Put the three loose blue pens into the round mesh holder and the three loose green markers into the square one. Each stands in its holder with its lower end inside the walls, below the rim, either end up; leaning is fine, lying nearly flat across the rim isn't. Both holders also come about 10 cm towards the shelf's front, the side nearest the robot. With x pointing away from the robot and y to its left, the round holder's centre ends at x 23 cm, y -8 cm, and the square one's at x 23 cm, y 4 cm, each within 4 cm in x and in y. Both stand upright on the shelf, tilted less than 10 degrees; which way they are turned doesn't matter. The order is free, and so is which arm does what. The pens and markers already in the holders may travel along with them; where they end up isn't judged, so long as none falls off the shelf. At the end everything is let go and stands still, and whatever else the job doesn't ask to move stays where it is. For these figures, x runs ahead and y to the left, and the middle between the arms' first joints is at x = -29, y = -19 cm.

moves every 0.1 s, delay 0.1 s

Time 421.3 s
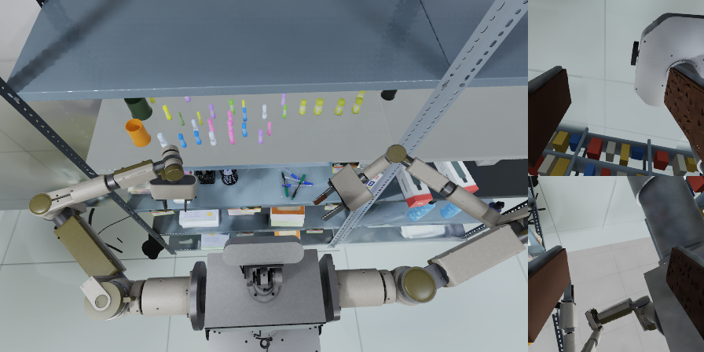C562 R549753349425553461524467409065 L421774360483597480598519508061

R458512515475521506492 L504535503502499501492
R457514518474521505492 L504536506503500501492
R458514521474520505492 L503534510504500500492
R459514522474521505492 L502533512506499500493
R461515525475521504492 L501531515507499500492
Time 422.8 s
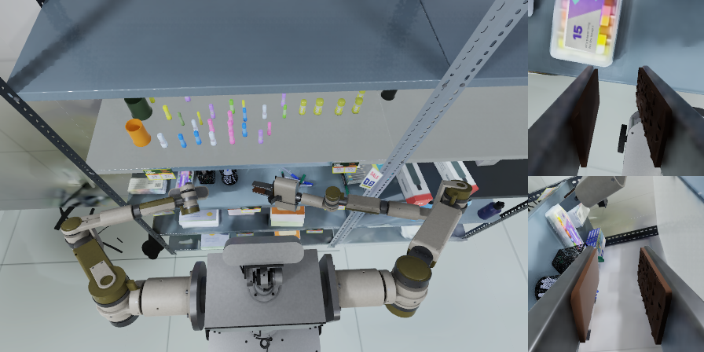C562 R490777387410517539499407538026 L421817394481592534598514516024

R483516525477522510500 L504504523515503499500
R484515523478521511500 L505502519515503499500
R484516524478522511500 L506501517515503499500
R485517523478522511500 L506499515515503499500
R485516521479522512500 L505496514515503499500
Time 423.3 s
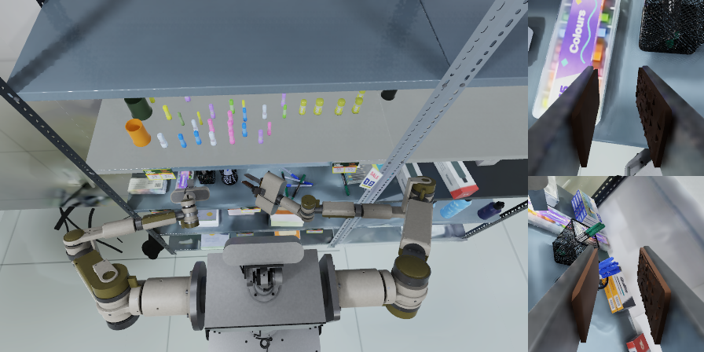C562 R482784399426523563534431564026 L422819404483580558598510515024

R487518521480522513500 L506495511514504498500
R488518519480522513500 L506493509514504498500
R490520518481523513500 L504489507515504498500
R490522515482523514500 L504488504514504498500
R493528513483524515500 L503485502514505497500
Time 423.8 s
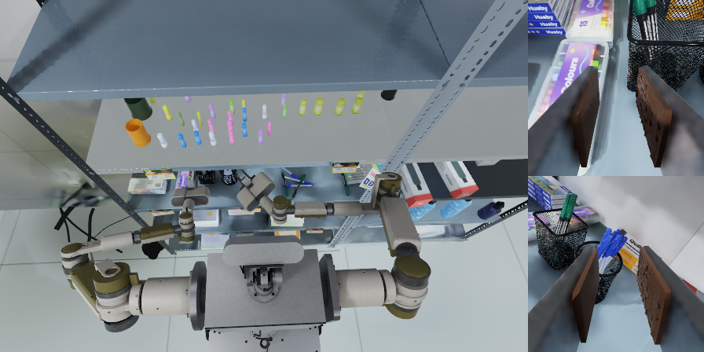C562 R477795410451537579575472560026 L423815410489561578599505510024

R496531510485524516500 L503481502515506497500
R496526512490517512500 L501487506509504498500
R494519515494510507500 L502494510504502499500
R499511511497506503500 L503494508503501499500
R501503503 L503496502
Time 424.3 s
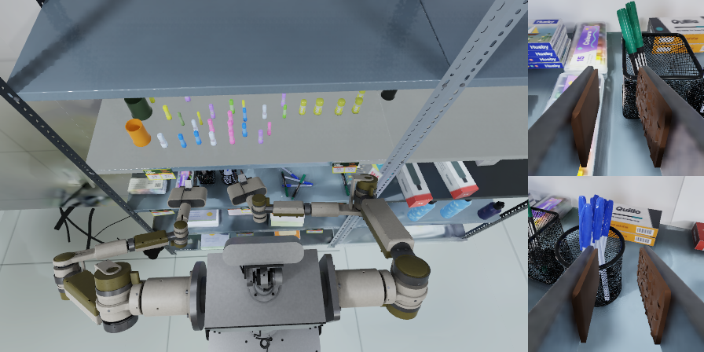C562 R474808417468546583593501536026 L422810413495546588600502504024

R503501502 L504497500
R503501502 L504498501
R503501502 L504498501
R502501501 L504497500
L503498500
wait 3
R498500510 L503499511500501500500
R496501520 L506499522
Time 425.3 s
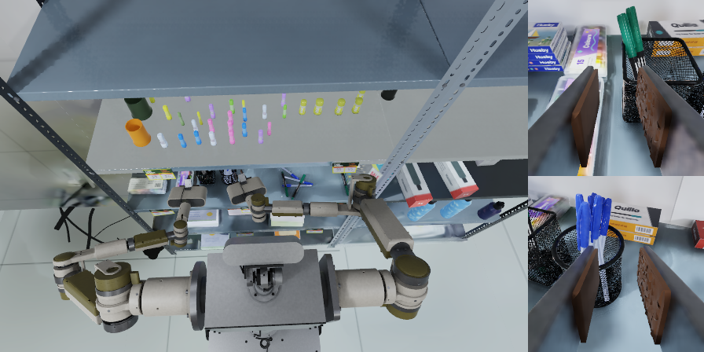C562 R474808418468546583594501535026 L423809414496546589600502503024

R494504528 L505502531500501500500
R492508532 L505507535
R493512527 L502512529
R494516521 L502515522
R495515513 L501514514
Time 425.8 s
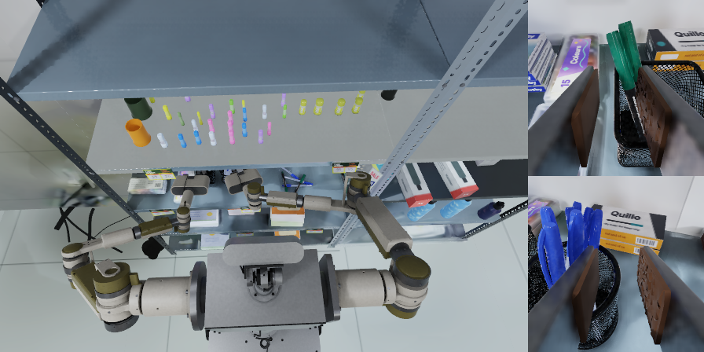C562 R470812432468546583594500535026 L424813428497546589600502502024

R497512505 L501512507
R499507502500500500495 L500508502500500500495
R500503500500500500495 L500503500500500500495
R500501500500500500492 L500501500500500500492
R500500500500500500492 L501500500500500500492
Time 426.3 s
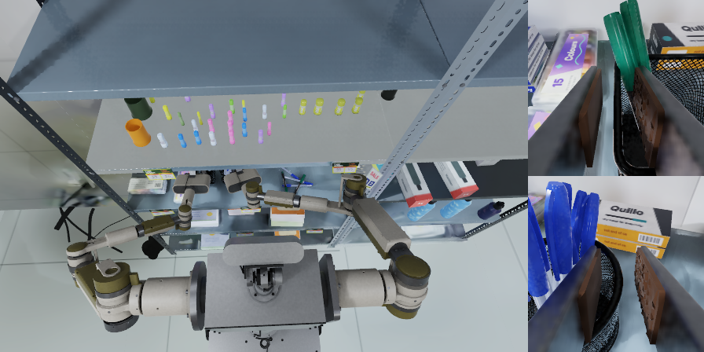C562 R469817434469546583594500535020 L424817432497546589600502502018

R500500500500500500492 L501500500500500500493
R500500500500500500493 L500500500500501500494
R500500500500500500495 L500500500500500500495
R500500500500500500495 L499500500500500500495
R500500500500500500495
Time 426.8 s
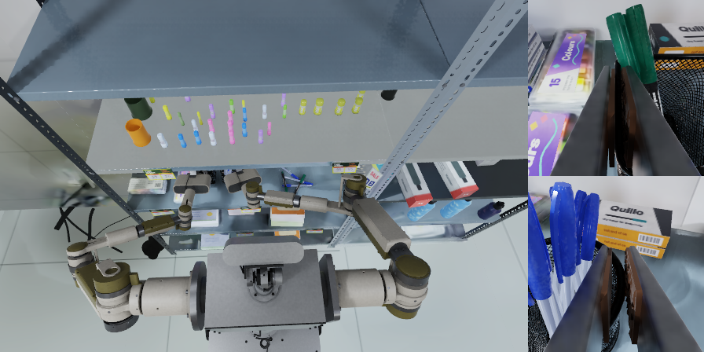C562 R469817434469546583594500535007 L425817432498546589600501502003

R500500500500500500495
R500500500500500500495
R500500500500500500506 L500500500500500500506
R500497500 L500497500
R500494500 L500494500
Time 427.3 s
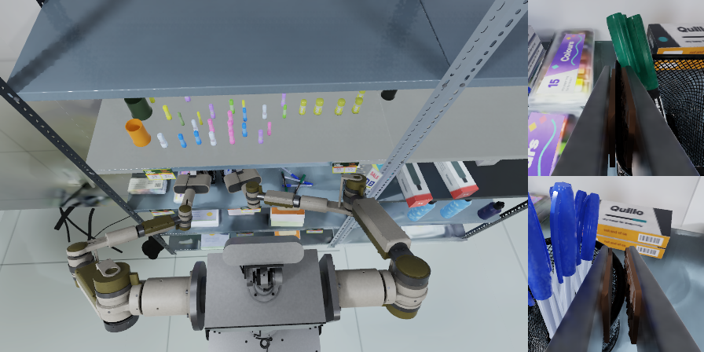C562 R469817434469546583594500535007 L425816431499546589600501501003

R501493496 L501494496
R503494493 L502494492
R504496486 L503496485
R507499481 L503498479
R507500477 L504500474500499500500
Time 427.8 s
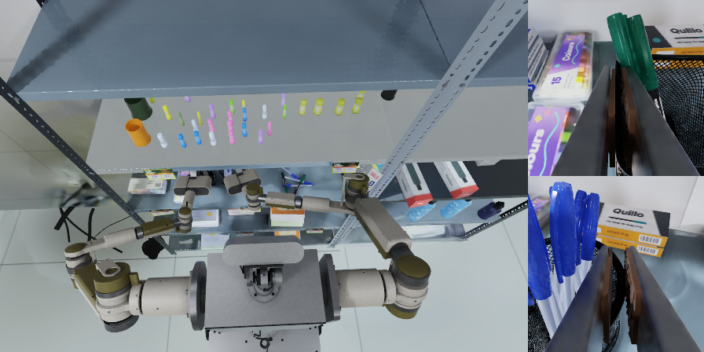C562 R470813429468546583594501535007 L427814427499546589600501501003

R508501473 L505501470
R509501473 L506502470
R509502475 L505502473
R507505481 L504504478
R505508485 L503507483499499499500
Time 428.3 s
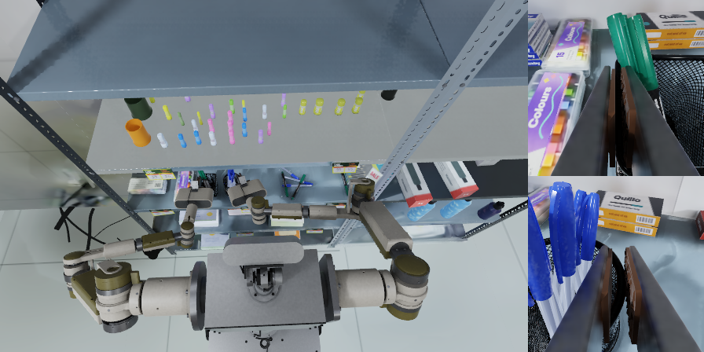C562 R474814416468546583593501535007 L430814411498546589600502502003

R503507490 L502507490
R502506495 L501506495
R501504498 L500503498
R500502500 L500502499
hold
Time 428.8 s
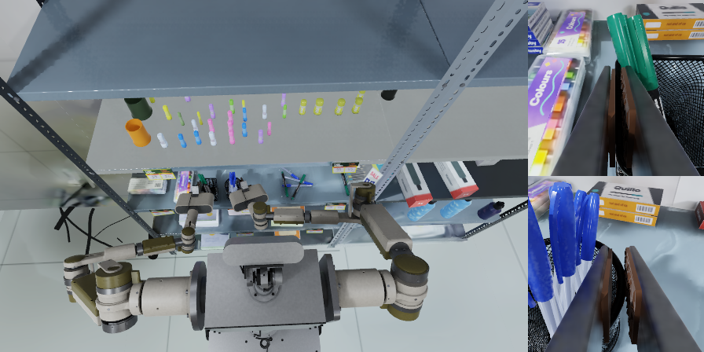C562 R476816413468546583593501536007 L430816408497546589600501503003

hold
hold
hold
R500500500500500500515 L500500500500500500519
R500500500500500500515 L500499500500500500519
R501494499500500500505 L500494499501500500506
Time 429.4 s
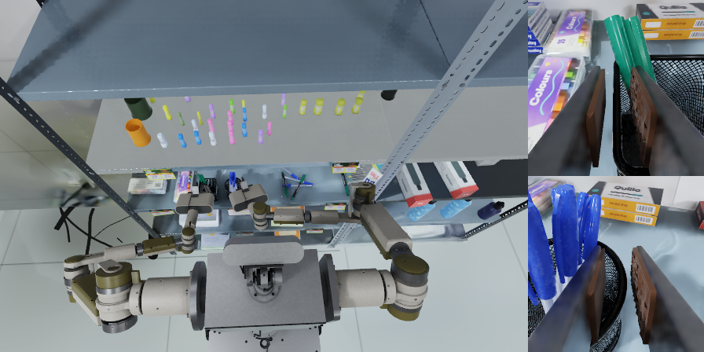C562 R476816413468546583593501536019 L430817408497546589600501503018

R501489498 L500489498503500500500
R501485496502500500500 L500485496505500500500
R502483494 L500483494507500500500
R502487491501499501500 L500487491506500500500
R503490490502499501500 L500491489504500500500
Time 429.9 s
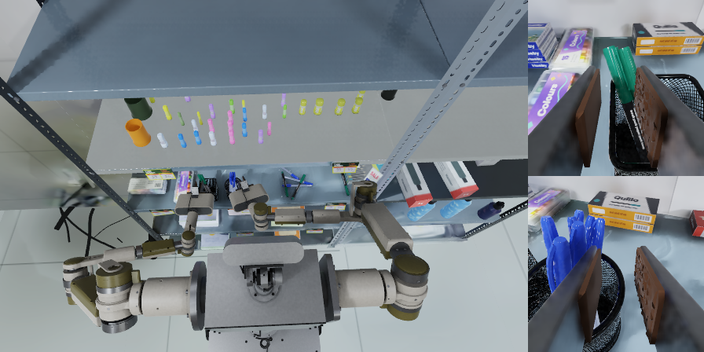C562 R476809410467544584593501536022 L431809406497538593600502503022

R503496494 L500496493
L500500498
hold
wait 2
R515497499497505498500 L498498493504503501500
R530494498494509497500 L495496486507506502500
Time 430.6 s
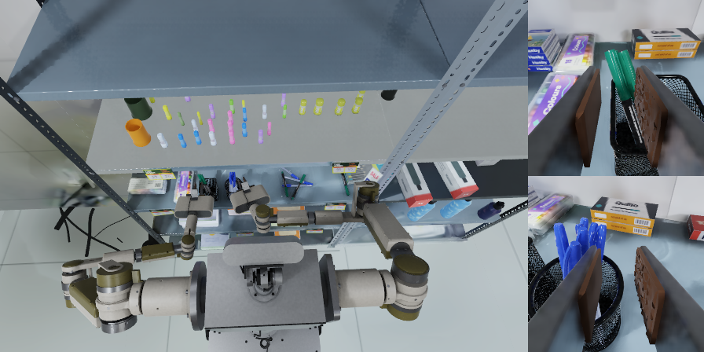C562 R479809408469544584594501534022 L431808403498535594600502502022

R547494498492512497500 L489502477510509505500
R560496499491515497500 L487505472513512507500
R563501500493513498500 L486510471513513508500
R564505499495512499500 L485516471512513508500
R565509499497511500500 L486516471512514508500
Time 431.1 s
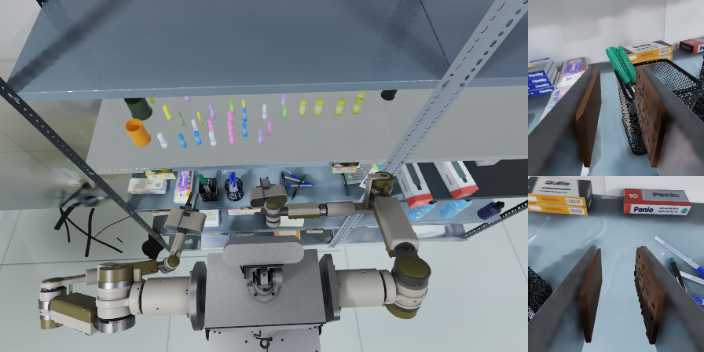C562 R507807408491557582599498512022 L427809390515515598598513483022

R564512498497510501500 L485518470512514508500
R565514497497511500508 L488514475511512507500
R565514497498511500508 L491511481508510506500
R566515497498511501508 L494507491503505503500
R566515496498511501506 L498502498
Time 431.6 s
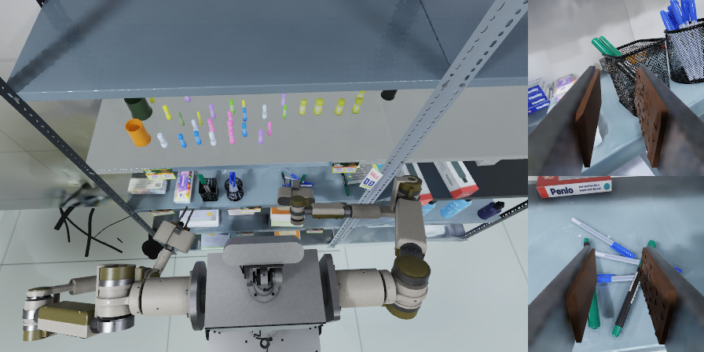C562 R544815408508561579599500490033 L421817377536501593589530465022

R566515495498511500507
R566515494498510500506
R565514494499510501507
R566515493499511501506
R566515493499511500500
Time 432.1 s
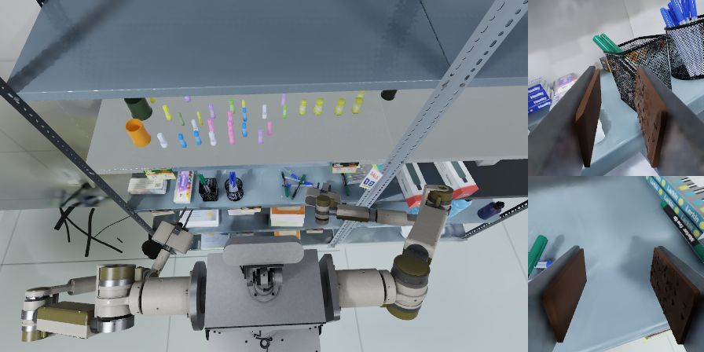C562 R575822407520564574596501473045 L421817377536501593589530465022

R565515493499511500500
R551514496499509500500
R538513499499506500500
R519507500
R506502500
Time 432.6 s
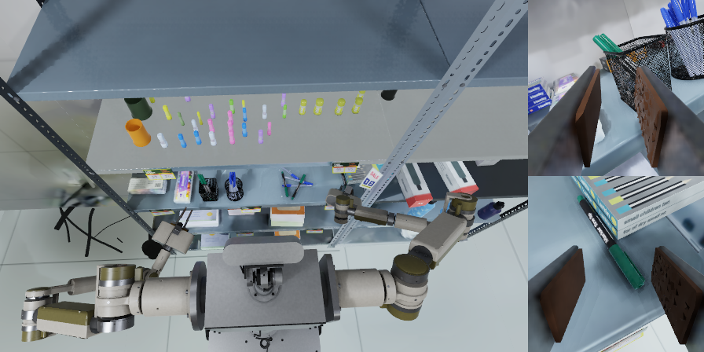C562 R600828406530565570591501459045 L421817377536501593589530465022

hold
hold
hold
R503506502500501500485
R505512504500502500485
R505515505500502500494
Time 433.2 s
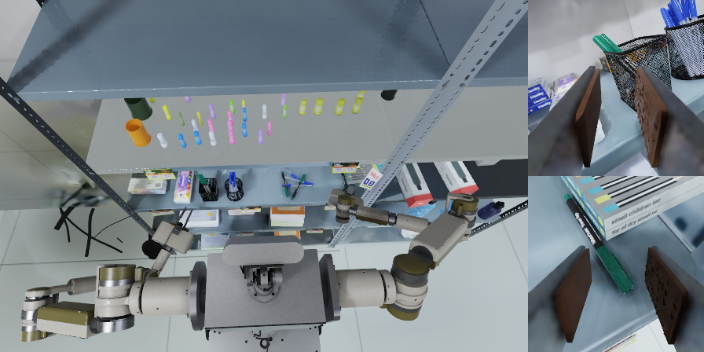C562 R603831406532565569590501457033 L421817377536501593589530465022

R504515506
R504511505
R503507503
R502505502500500500494
R501504502500500500494
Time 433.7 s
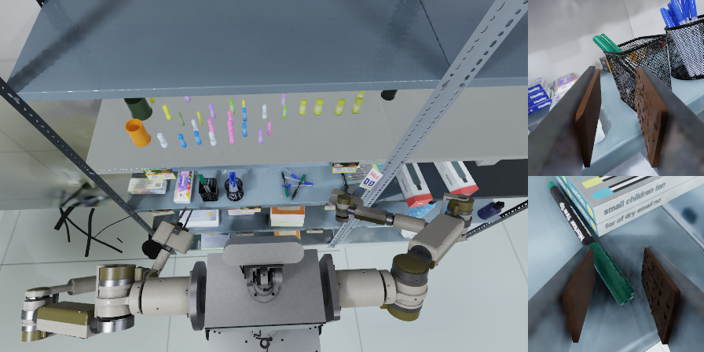C562 R605836409533565569590501456030 L421817377536501593589530465022

R496502501500500500493
R491500500500500500494
R484500501500500500494
R479500501500500500495
R476500504500500500495
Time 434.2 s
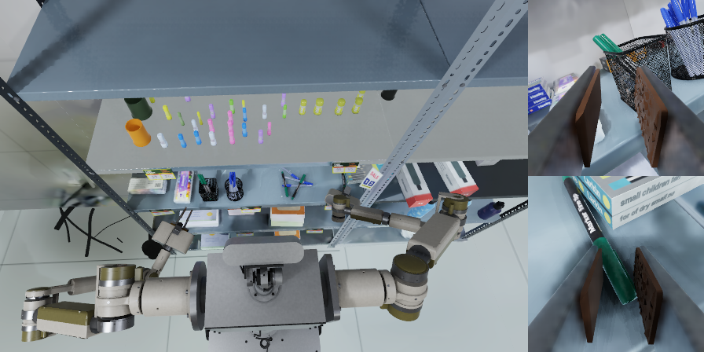C562 R600837409533565568590501456020 L421817377536501593589530465022

R475500506
R477501506500500500495
R479501507
R484500506500499501495
R490500504
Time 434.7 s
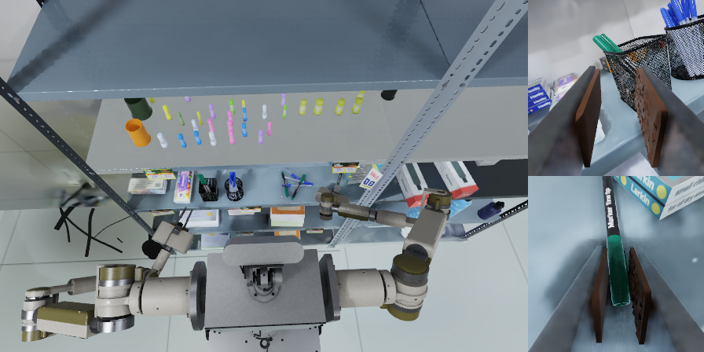C562 R590837411534565568590500456012 L421817377536501593589530465022

R497500502500500500489
R498500501500500500490
R499500500500500500492
R500500500500500500492
R499501500500500500492
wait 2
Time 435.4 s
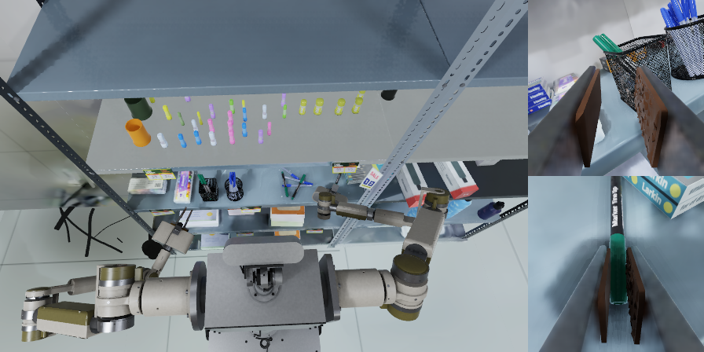C562 R588837412533565569590500456009 L421817377536501593589530465022

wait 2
R497487492
R492474485
R473465489500490487492
R457462495499480474492
R440464500499476470492
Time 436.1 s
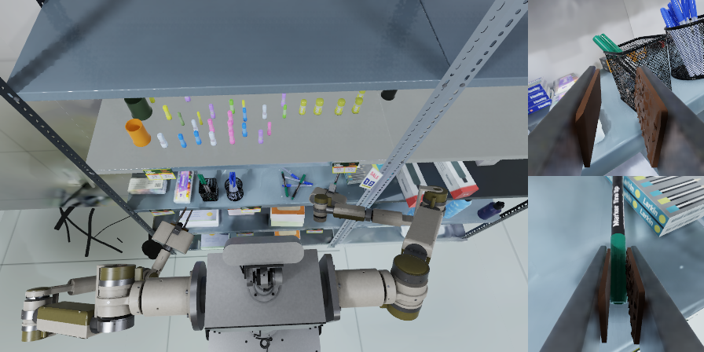C562 R581826408536560572593487465009 L421817377536501593589530465022

R441469502499476467492
R437472503498475466492
R438473503498476466492
R439474503499477467492
R437473503500477467492
